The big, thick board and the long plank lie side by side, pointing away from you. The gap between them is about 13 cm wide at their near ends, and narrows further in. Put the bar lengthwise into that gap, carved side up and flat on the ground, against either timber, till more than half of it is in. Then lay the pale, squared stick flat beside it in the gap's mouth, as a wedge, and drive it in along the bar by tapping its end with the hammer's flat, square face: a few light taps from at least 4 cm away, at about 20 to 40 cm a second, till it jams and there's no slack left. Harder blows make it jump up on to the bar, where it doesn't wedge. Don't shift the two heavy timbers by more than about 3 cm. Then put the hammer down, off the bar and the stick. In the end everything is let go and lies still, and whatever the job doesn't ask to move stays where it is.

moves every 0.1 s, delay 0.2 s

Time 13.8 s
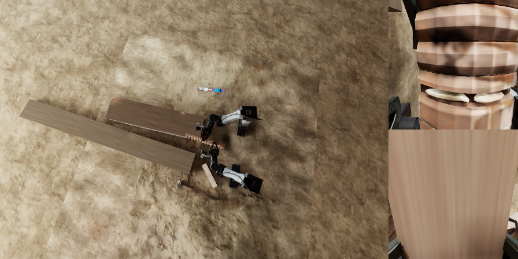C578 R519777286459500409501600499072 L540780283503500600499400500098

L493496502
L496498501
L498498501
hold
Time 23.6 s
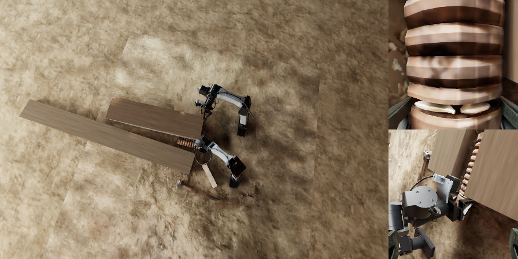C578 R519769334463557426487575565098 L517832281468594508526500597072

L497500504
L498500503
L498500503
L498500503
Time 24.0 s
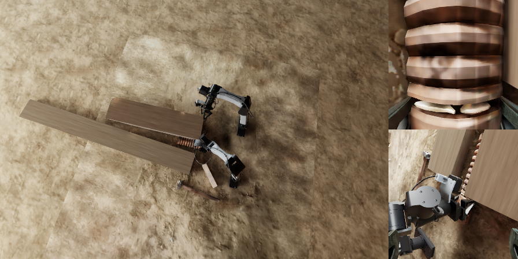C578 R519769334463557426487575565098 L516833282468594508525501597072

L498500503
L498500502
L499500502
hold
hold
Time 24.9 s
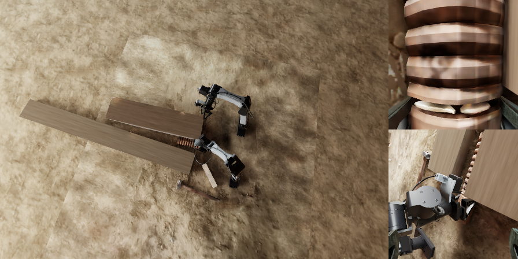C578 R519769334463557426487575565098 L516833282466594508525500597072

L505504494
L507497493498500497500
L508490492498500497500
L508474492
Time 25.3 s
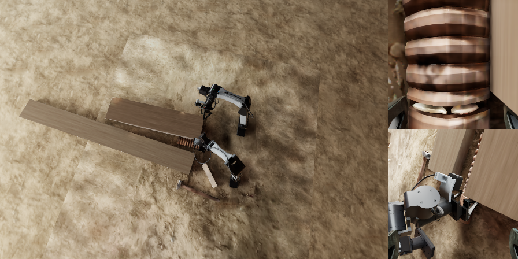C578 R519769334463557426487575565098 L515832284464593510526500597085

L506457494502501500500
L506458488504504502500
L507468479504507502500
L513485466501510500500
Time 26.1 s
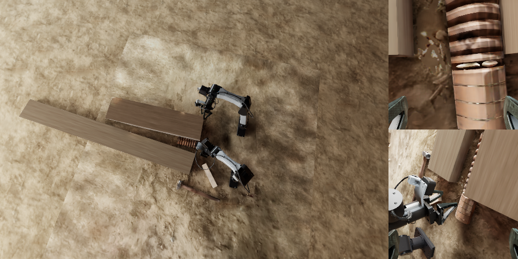C578 R519769334463557426487575565098 L519817272463592512534501594085

L520502460500516497500
L521503461500517497500
L522504461500517496500
L524505461500517495496
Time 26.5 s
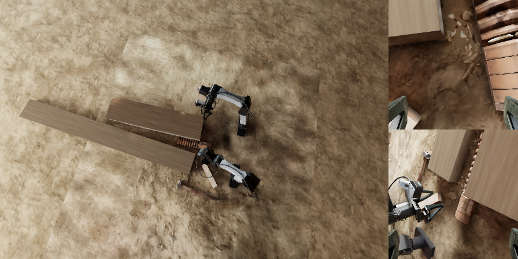C578 R519769334463557426487575565098 L522814258463592516544502590085

L524505462500518495495
L524505464501518496500
L524505466501519496500
L525505467502519496500
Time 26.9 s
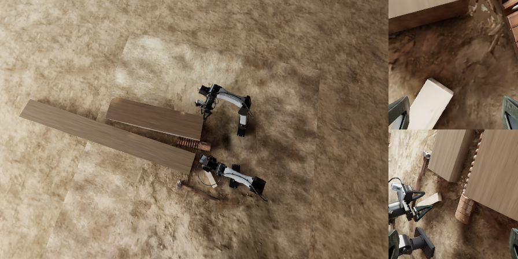C578 R519769334463557426487575565098 L526813243466592518555504584082

L524505468502520497500
L524504469503520497500
L523504471503520498500
L521502472504521498500
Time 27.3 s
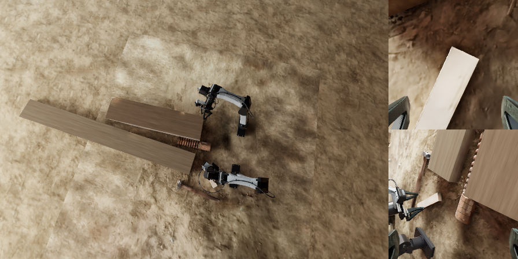C578 R519769334463557426487575565098 L530811229470593520564504577082

L519500473504521499500
L516497473504521501495
L511494472504521503495
L505495485505517504500
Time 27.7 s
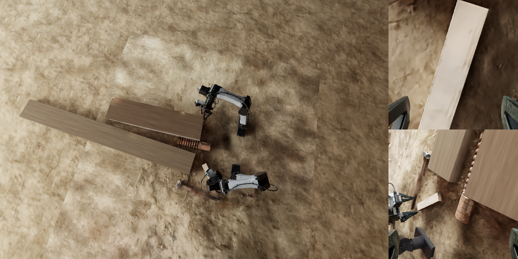C578 R519769334463557426487575565098 L537812215477595523574501568080

L504495487505516504500
L505495487505514502500
L505495485505512502500
L503497493505510502500
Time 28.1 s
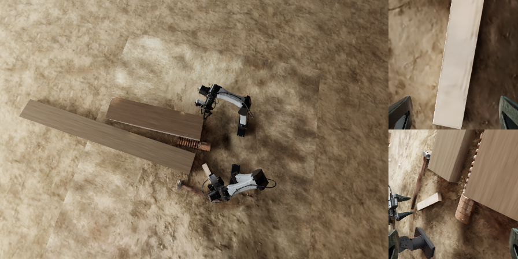C578 R519769334463557426487575565098 L540811206480594526582502557077

L503497495505508502500
L502497495506506502500
L502497494506505502500
L502498497506505502500
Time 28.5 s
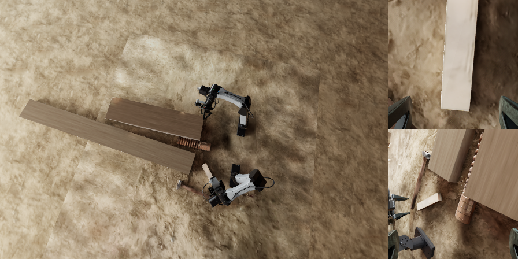C578 R519769334463557426487575565098 L542810202482595527587502550077

L502498499506504502500
L501498499506503501500
L501498498506503501500
L501498498506502501500
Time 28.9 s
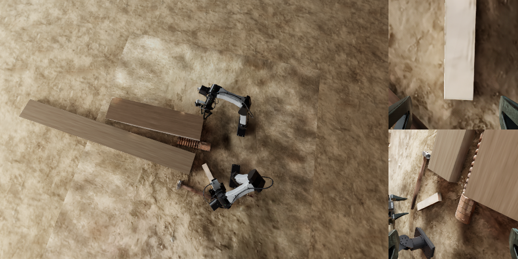C578 R519769334463557426487575565098 L543809198483595528589503545077

L501498501506501501500
L500499504506500501500
L499499505506500501500
L499499505506499501500
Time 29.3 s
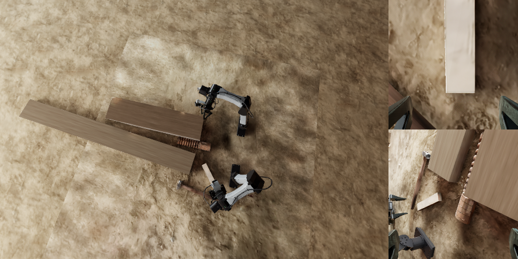C578 R519769334463557426487575565098 L543809196484594529591503542077

L499499506506498501500
L499499506506498501500
L499500505505498501500
L499500504504499500500
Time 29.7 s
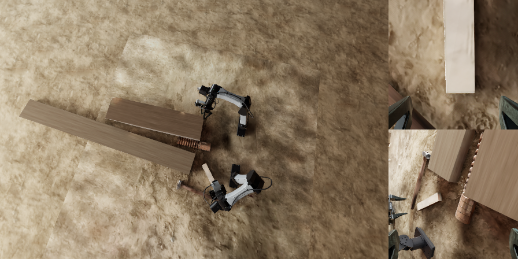C578 R519769334463557426487575565098 L543809196484594530591502542077

L500500503
hold
hold
hold
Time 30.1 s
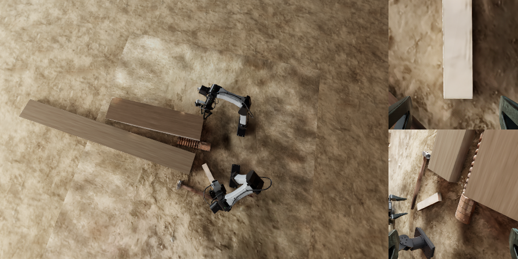C578 R519769334463557426487575565098 L543809197483593534590501543077

hold
L500515502
L499529505
L502539510501501499500
L508532513503501496500
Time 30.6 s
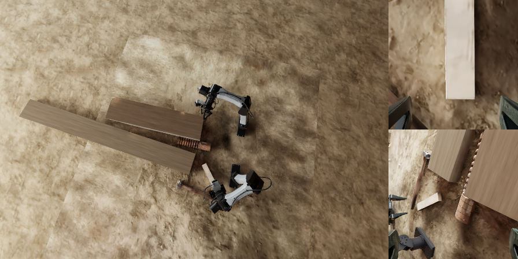C578 R519769334463557426487575565098 L542810196481593532590503543077

L507527513502500496500
L503526511502500497500
L504527512502500497500
L506524512503499496500
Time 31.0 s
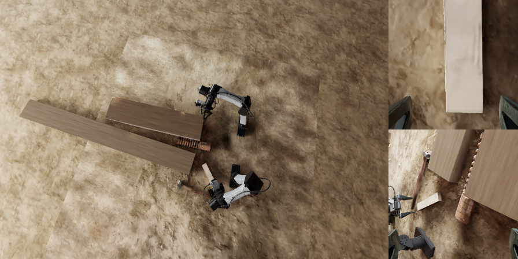C578 R519769334463557426487575565098 L542818197481593532591504542077

L506520512502499497500
L505518511502499497500
L506517510502500497500
L506516510502500496500
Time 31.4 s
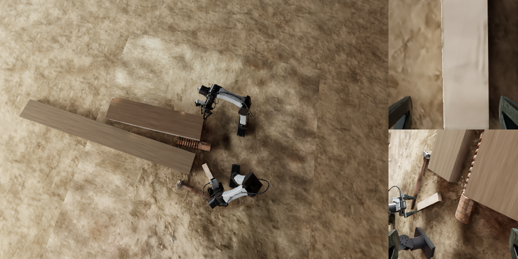C578 R519769334463557426487575565098 L541824198481593532591504542077

L506516510502500497500
L506516510502499497500
L507513510502499497500
L507510509502500497500
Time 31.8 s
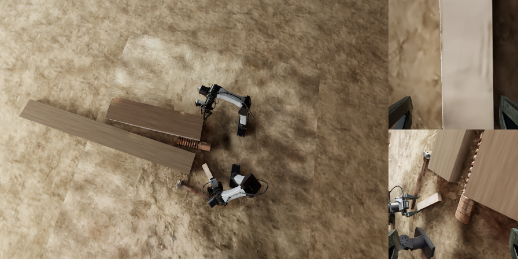C578 R519769334463557426487575565098 L541827199481593532591504542077

L507508508502500497500
L506508508502500497500
L506507508
L506507508
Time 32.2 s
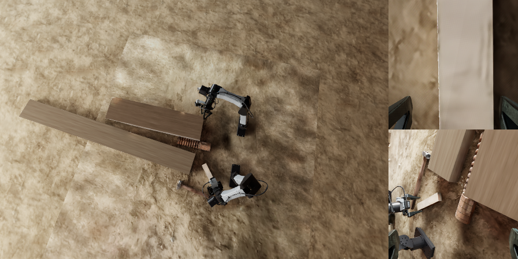C578 R519769334463557426487575565098 L541828199482593532591503542077

L505506506
L503504503
L501502502
hold
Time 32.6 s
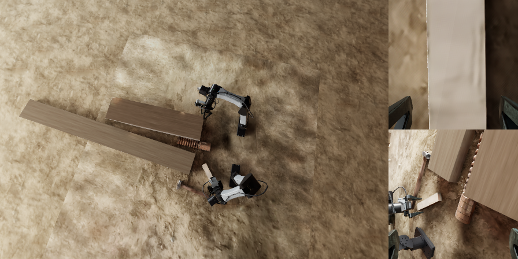C578 R519769334463557426487575565098 L542830201483593534591501542077

hold
hold
hold
L500500500500500500460
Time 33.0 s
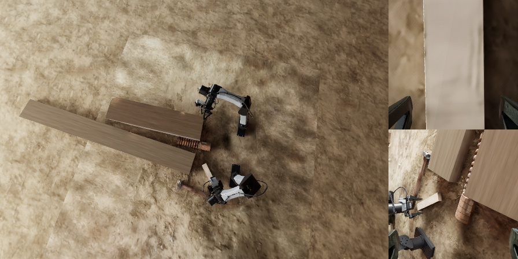C578 R519769334463557426487575565098 L542830201484593534591500542077

L500500500500500500460
L500500500500500500460
L500500500500500500460
L500500500500500500460
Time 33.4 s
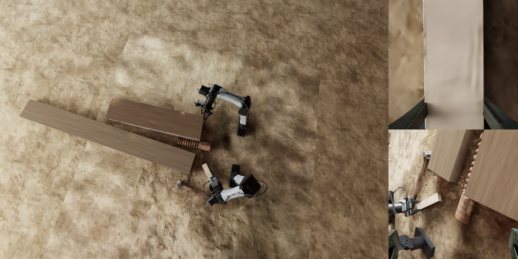C578 R519769334463557426487575565098 L542830201484593534591500543043

L500500500500500500460
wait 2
L500492500
L501485500
L499469501
L494454499497498504490
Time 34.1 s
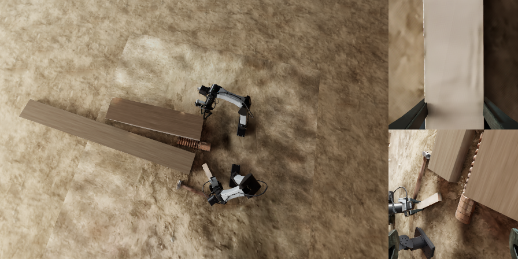C578 R519769334463557426487575565098 L543830202485593535590499543043

L490456505495493507490
L491466515496489507490
L498478528499484503490
L504487536501479501490
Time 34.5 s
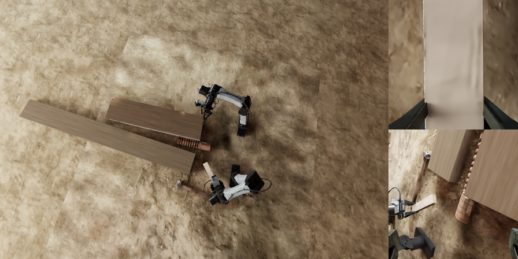C578 R519769334463557426487575565098 L544820205484593534590500544043

L508493539503476499490
L508494538503473499490
L506495535502472499490
L506495534502470498490
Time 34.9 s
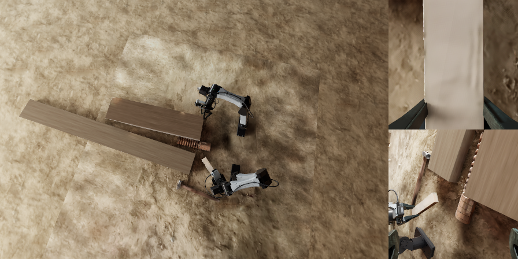C578 R519769334463557426487575565098 L545816219477592531584502554043

L505495532502468497490
L504496531502467498490
L503496529501465498490
L502495528501464499490
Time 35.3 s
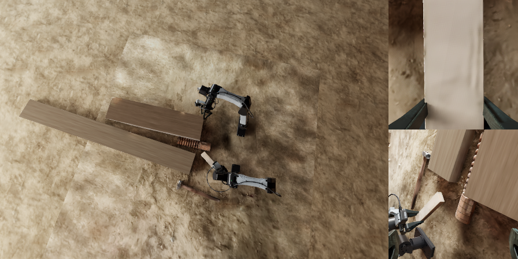C578 R519769334463557426487575565098 L549815234474592529574500567043

L499494527500463501490
L494491527500464503490
L488487517501470505490
L483483518503473508490
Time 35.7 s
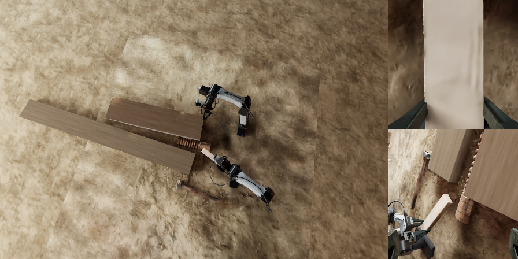C578 R519769334463557426487575565098 L555817246475594523559497581043

L484483520503477509490
L485484523503480509490
L484484515503484508490
L483487509503488509490
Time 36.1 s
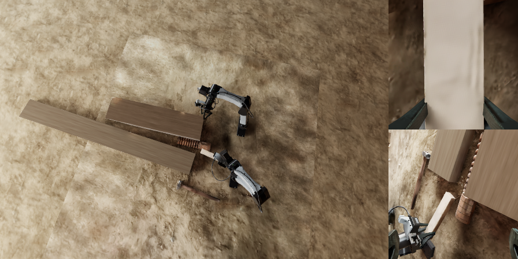C578 R519769334463557426487575565098 L556819252473595514542498591043

L483491507503492509490
L485494506502495508490
L487498502500496507490
L489501500499497506490
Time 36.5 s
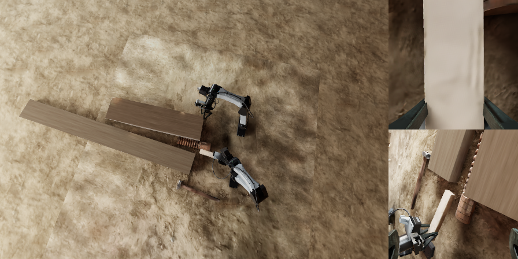C578 R519769334463557426487575565098 L555819255470594514533497594043

L490503498498497506490
L491504497498497506490
L491502497498497506490
L491499496498497506490
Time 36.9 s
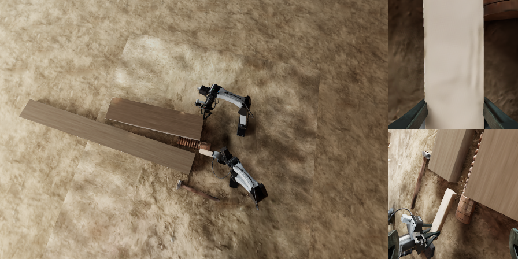C578 R519769334463557426487575565098 L554821257469594515532495595043

L491497496498498506490
L491495497498498506490
L491495497498498506490
L490495497498498506490
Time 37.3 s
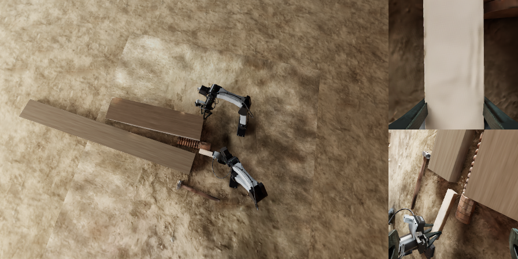C578 R519769334463557426487575565098 L554822256469594514531496595043

L491495497499498505490
L493496499499499504490
L496496500
L497497501
